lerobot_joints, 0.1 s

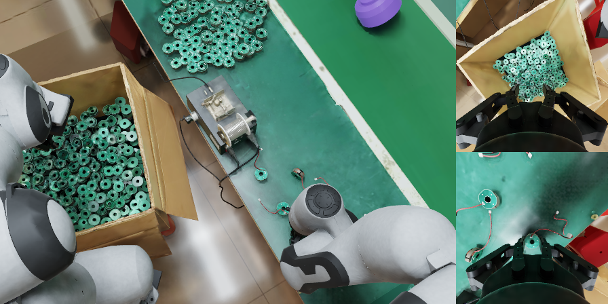R joints 30 6 9 -167 -4 173 93, 254 -91 25, 0 1 -100, -100 8 0, 32. L joints 25 -12 13 -155 4 143 77, 318 555 155, 0 0 -100, -100 -4 0, 55. Camera 31 42 1192, 31 8 -95, 24 -97 0
{"right_j1.pos": 29.9, "right_j2.pos": 6.0, "right_j3.pos": 9.5, "right_j4.pos": -166.8, "right_j5.pos": -4.3, "right_j6.pos": 172.9, "right_j7.pos": 93.2, "right_grip.pos": 38, "left_j1.pos": 25.4, "left_j2.pos": -11.8, "left_j3.pos": 12.9, "left_j4.pos": -154.5, "left_j5.pos": 4.1, "left_j6.pos": 142.7, "left_j7.pos": 77.4, "left_grip.pos": 64}

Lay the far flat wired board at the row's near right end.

{"right_j1.pos": 31.3, "right_j2.pos": 6.1, "right_j3.pos": 8.2, "right_j4.pos": -166.5, "right_j5.pos": -5.9, "right_j6.pos": 172.7, "right_j7.pos": 95.0, "right_grip.pos": 0, "left_j1.pos": 25.4, "left_j2.pos": -11.8, "left_j3.pos": 12.9, "left_j4.pos": -154.5, "left_j5.pos": 4.1, "left_j6.pos": 142.7, "left_j7.pos": 77.4, "left_grip.pos": 65}
